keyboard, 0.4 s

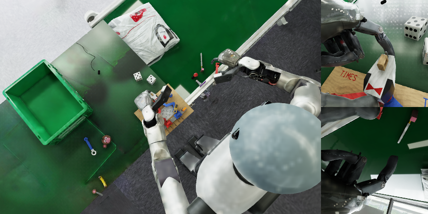R 304 1108 421, -25 97 2, -66 -18 73, 54, tips 96 90 104, 39 160 136, 15 103 70, -4 109 76, -20 105 68. L -45 1156 269, 26 94 22, 67 -1 -74, 55, tips 98 -97 96, 41 -160 135, 15 -102 70, -3 -112 70, -17 -107 70. Camera 1236, -1 98 18, 100 1 0

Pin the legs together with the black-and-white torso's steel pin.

R> z5 L> d1 f4 w1 x44
